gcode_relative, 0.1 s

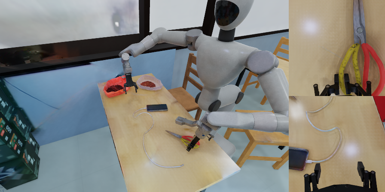R 444 -347 158, 21 67 -71, 95 -30 0, 70. L 342 168 23, 9 -24 -97, -92 -39 1, 10. Camera 872 494 799, -44 -68 -59, -84 54 0

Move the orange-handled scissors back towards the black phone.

T1 G91 G1 X0.0 Y0.0 Z0.0 A0.0 B0.0 C0.0 S70.3
T2 G91 G1 X-0.4 Y0.5 Z-2.7 A0.0 B0.0 C0.0 S0.0
